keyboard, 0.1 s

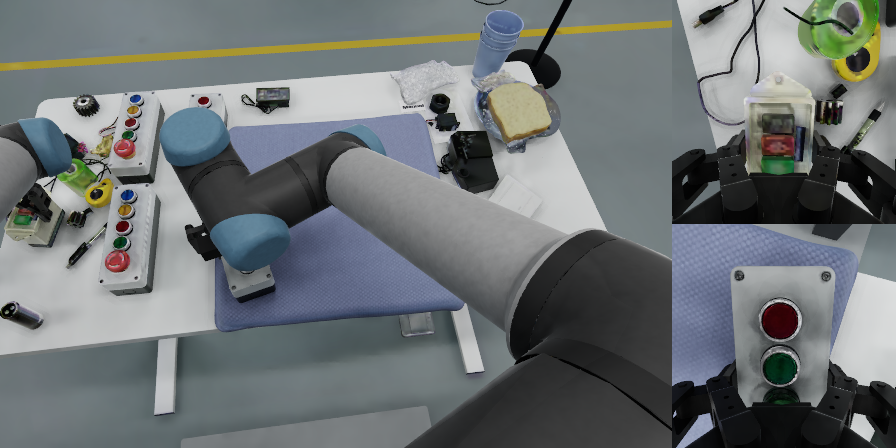R -156 675 319, 0 100 -1, -93 0 -36, 68. L -562 703 394, 0 100 0, 100 0 -3, 52. Camera 769, 1 88 47, 100 -1 0

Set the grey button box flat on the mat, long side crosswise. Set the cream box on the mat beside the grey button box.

R> x21 L> w1 x19
